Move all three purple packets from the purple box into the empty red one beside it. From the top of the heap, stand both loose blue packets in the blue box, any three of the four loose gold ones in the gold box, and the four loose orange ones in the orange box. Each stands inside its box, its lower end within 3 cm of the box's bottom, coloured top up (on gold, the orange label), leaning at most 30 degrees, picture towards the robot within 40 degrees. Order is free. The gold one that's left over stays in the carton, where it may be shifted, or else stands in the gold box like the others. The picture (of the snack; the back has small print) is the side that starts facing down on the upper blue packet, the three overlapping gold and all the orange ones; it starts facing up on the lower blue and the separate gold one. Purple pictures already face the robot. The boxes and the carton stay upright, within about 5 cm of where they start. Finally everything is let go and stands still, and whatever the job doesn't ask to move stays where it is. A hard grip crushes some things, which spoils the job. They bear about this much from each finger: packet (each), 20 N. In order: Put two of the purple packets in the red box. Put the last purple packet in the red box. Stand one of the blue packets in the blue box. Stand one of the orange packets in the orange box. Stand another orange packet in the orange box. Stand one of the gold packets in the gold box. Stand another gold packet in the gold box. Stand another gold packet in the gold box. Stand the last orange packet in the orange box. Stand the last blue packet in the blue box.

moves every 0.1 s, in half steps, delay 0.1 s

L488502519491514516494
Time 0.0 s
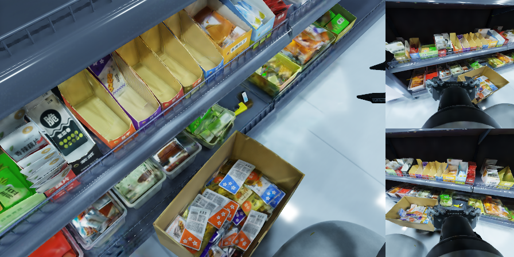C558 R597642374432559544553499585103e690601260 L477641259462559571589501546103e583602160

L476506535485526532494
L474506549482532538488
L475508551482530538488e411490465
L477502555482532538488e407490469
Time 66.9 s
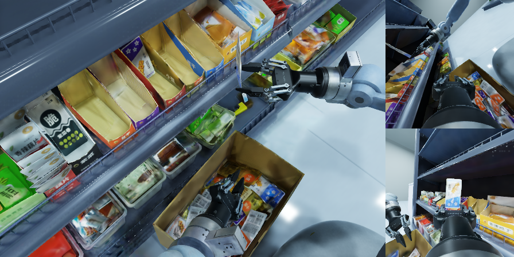C558 R521631369400495501501489599058e673622321 L528674328545544577545564437021e506614184

R490472529552498490500 L468562487484520547500
R490470526552498490500 L471562487487518547500
R490470523552496490500 L478562488485518546500
R490468523552494490500 L485564487481518545500
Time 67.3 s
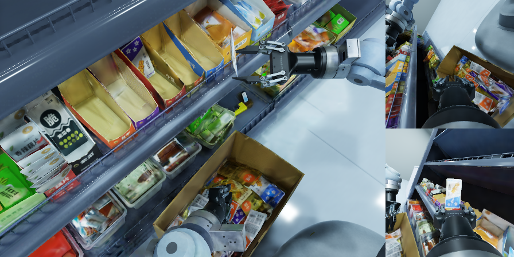C558 R519627375400503499497453588058e672620329 L523688324536568564511565425021e502614188

R490472520552494490500 L492560490482518543500
R490474517552496490500 L495560490481518542500e506524538
R491474516552494490500 L501562487478520542500e511528545
R491474516552494490500 L502560491479520541500
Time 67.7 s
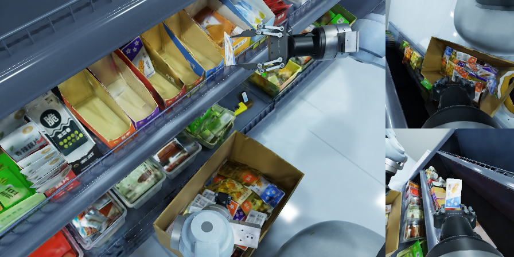C558 R517622380401512499490424564058e671616337 L521702320519586548479551417021e501617196

R490474517552494490500e491486527 L502560489478520539500
R489478512552492490500 L502564486476522541500
R491478513552492490500 L505562488478524539500
R492478515552494488500 L506564487476524538500
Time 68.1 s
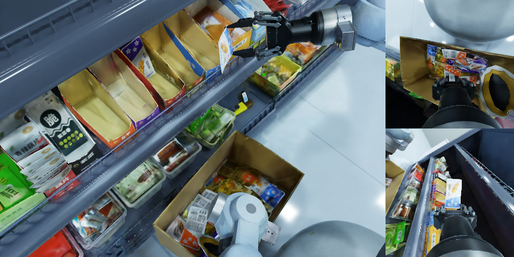C558 R516619385402520501482407531058e670613342 L522714317498595532453527416021e503622206

R493478510550494489500 L502540491485514522500
R492478509550492489500 L501516499496504504500
R490484508552492488500 L489504501
R490482508552492488500 L492502500
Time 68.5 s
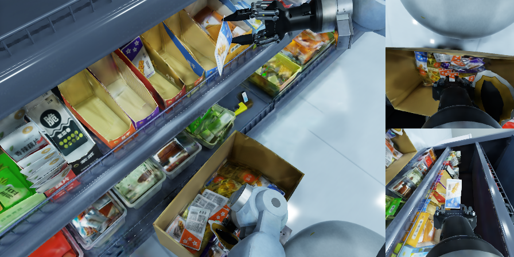C558 R515616389404527507472404494058e669609348 L523721315488596524443513419021e505625214

R493484505549492488500 L493500502
R493486505550492486500 L493500502
R493488505550492486500 L496502502
R492488503550492486500
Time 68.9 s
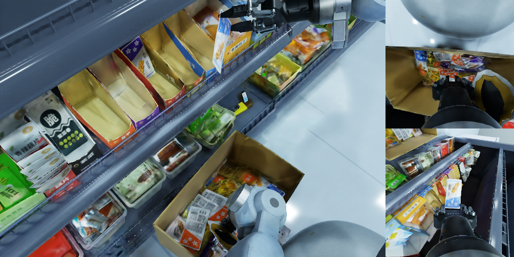C558 R513613392407533515464416459058e668605353 L523721316488596524443514419022e505625213

R493492502549492485500
R493494499549492485500
R494496500550494483500
R493498499550494483500
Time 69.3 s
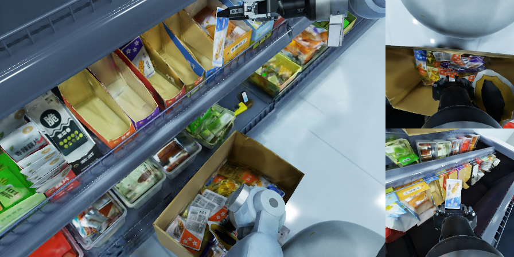C558 R512611394410535524459441430058e667601357 L522721316488596524443514419022e505625213

R494500497549494482500
R494504497549494482500
R496506496550496481500
R495508493547496481500
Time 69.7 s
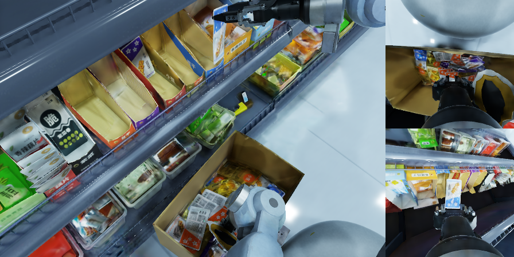C558 R511610396413535535455476414058e666599360 L522721316488596524443514419022e505625213

R495506490526496489500
R498506493507498495500
R501504499
R501504499
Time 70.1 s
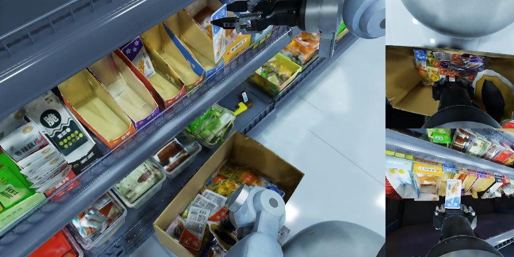C558 R511611395415534540456494411058e664598361 L522721316488596524443514419022e505625213

R501504499
R503504497
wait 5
L500504500499498501540
L500508500499498501540
L501512501499498501540
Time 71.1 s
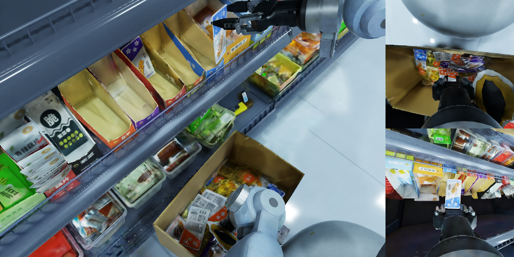C558 R511611395415535540456494410058e664597361 L522721316488596524444513418041e505625214

L500514500499496501522
L503514500500496500510
L504514498
L504514498499498501500
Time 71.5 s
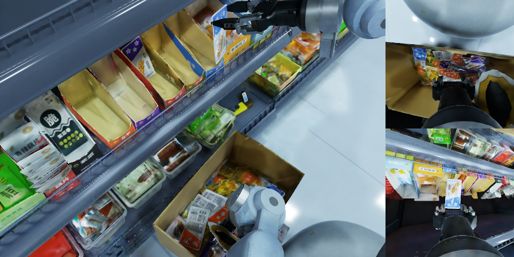C558 R511611395415535540456494410058e664597361 L522724316487596524446513417071e507626215

L503514500
L504514498499498501500
L503510497
L506510500
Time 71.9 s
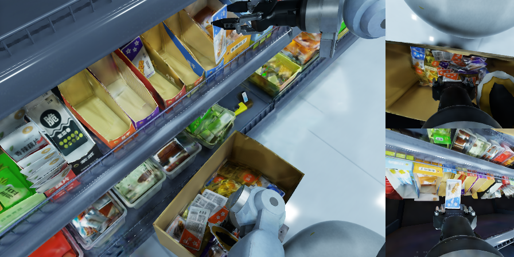C558 R511611395415535540456494410058e664597361 L522726316485596523448512416071e508627216

L503512500
L501514499
L501510499
L503510500
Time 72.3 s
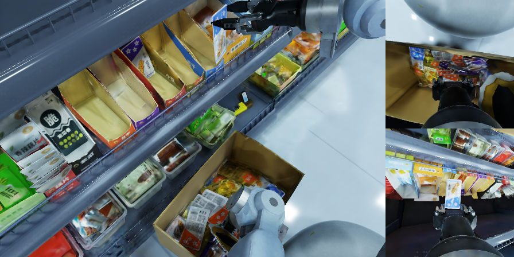C558 R511611395415535540456494410058e664597361 L522728317485596523448512416071e508627216

L501510501
L501512501
L501508501
L501508501
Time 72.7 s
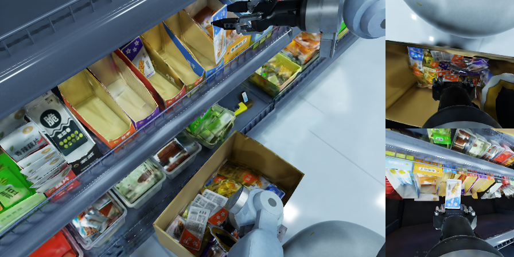C558 R511611395415535540456494410058e664597361 L522730317485596523448512416071e509627217

L500510503
L499514501
L500500500
L500500500
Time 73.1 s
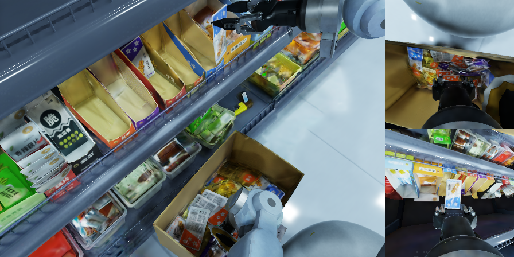C558 R511611395415535540456494410058e664597361 L522731317485596523448512416071e509628218

hold
hold
L500498500
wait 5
R484500518492482506500 L500498500500500500494
R469502537484462512500 L501498499500500500494
R476506565488470510500 L500500500500500500488
R480510563490482508500 L499500499500500500488
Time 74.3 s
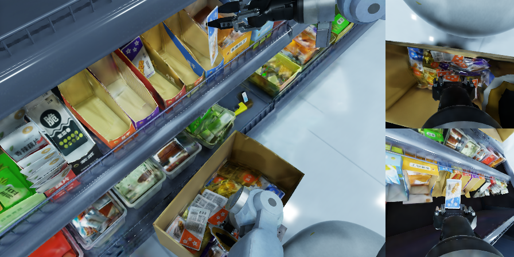C558 R507612397408533521473485405058e664595363 L522731317485596523447512416066e509628218

R481518539494492503500 L499500499500500500488
R483520533 L500502497500500500492
R488518522 L500502497500500500494
R494518522 L499502499500500500495
